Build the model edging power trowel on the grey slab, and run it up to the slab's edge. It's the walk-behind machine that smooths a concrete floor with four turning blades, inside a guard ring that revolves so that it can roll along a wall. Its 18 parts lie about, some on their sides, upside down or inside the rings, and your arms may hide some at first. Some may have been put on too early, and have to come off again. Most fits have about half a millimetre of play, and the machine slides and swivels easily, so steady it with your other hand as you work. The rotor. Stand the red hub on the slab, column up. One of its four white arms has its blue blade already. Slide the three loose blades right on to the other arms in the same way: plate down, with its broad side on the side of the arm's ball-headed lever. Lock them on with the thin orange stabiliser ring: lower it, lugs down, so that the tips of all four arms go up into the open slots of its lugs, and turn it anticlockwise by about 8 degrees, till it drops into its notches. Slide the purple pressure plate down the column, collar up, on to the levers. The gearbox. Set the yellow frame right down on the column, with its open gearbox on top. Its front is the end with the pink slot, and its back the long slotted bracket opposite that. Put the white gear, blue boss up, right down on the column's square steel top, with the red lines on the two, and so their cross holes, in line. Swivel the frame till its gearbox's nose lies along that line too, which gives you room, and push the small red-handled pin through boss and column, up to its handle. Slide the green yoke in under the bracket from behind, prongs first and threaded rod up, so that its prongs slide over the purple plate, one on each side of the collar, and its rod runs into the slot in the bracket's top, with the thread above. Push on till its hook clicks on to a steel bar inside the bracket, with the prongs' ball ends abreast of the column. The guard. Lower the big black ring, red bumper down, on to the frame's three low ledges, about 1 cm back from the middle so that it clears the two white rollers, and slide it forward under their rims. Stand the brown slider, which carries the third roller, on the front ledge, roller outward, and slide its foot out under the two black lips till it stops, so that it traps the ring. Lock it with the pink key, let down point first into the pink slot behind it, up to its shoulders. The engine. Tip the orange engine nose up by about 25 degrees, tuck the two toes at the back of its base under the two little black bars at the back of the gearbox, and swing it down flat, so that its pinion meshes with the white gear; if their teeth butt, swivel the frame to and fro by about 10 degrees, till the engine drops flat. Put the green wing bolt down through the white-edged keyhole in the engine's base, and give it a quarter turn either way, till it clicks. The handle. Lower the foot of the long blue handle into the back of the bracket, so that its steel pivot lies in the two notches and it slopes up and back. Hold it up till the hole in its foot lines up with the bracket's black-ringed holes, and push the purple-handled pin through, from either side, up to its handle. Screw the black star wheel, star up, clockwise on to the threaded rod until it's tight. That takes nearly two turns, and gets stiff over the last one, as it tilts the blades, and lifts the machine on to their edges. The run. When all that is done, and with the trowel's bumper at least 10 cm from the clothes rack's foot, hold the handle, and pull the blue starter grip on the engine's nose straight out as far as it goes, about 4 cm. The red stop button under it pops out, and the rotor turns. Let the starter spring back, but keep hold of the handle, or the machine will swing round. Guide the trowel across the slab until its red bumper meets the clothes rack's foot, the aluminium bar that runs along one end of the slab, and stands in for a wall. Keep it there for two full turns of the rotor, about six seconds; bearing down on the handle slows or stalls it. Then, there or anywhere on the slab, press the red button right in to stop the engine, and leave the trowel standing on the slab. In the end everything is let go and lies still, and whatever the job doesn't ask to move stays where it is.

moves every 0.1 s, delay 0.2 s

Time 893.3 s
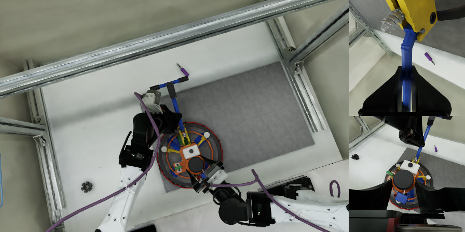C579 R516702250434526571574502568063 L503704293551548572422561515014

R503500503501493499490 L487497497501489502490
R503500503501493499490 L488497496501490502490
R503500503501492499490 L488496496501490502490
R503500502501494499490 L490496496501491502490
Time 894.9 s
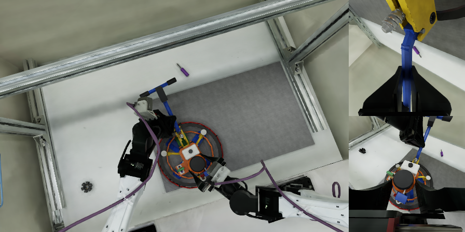C579 R517702250424525560562500578063 L498704291538549579420560501013

L500498501
L500498501
L500498501
L500498501
L500498501
L500498501
L500498501
L500498501
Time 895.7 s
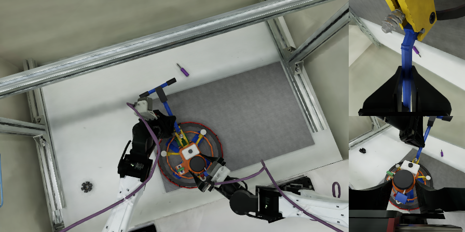C579 R517702250424525560562500578063 L498704291537549579419559501013

L500498501
L500498501
L500498501
L501498501
R501500501500501499523
R501500501500501499523
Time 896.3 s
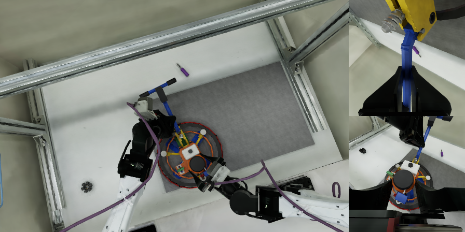C579 R517702250424525560562500578063 L498704291537549579419559501013

R501500501500501499522
hold
hold
hold
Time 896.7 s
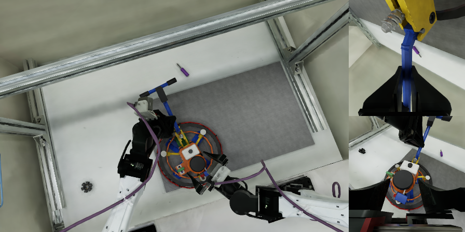C579 R518702251425525561563500578085 L498704291538549578419559502013

hold
hold
R499498499
R501495497
